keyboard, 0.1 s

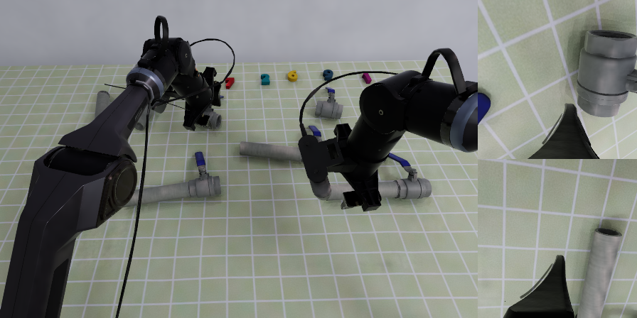R 168 451 297, -3 99 15, -15 -15 98, 69. L -77 493 526, 22 93 30, 32 -36 88, 53. Camera 551, -2 78 62, 100 2 0

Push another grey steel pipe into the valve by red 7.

L> d1 f7 w1
